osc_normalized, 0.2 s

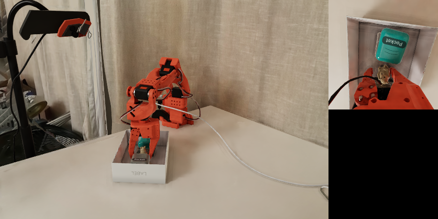R 142 -212 23, -1 1 -100, 48 88 0, 33. Camera 664 -474 364, -79 49 -36, 53 85 0

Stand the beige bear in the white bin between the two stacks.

[0.004, 0.009, 0.178, -0.059, -0.042, 0.014, 0.41]
